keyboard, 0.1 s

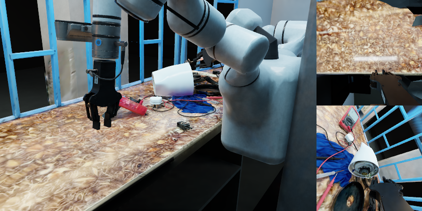R 178 225 1279, -78 45 43, -20 -84 50, 27. L -125 236 577, -9 99 -10, 63 13 77, 27. Camera 372, 0 32 95, 100 0 0

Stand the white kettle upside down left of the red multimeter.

R> x1 L> a9 r1 s11 x1
